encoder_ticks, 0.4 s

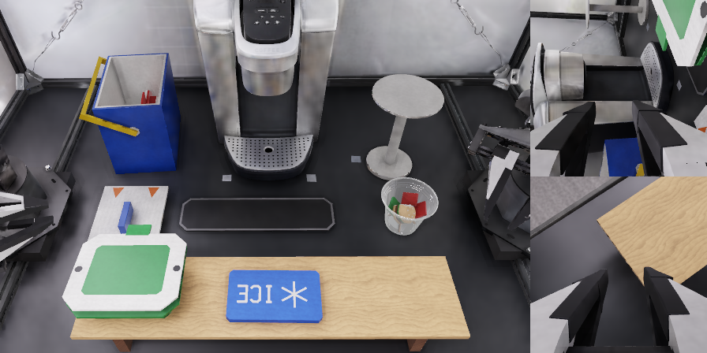R joints 22 -53 59 29 49 -44, -149 -293 215, -57 40 -71, 57 82 1, 25. L joints -98 -6 60 62 99 -62, -126 304 197, 35 -92 -15, -13 11 -99, 25. Camera -497 0 668, 68 1 -74, 0 -100 -1
2304,1440,2715,2378,2603,1543,25,933,1977,2730,2755,3177,1338,25

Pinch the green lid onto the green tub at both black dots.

2304,1440,2715,2378,2603,1543,26,937,2229,2773,2967,3105,1148,26
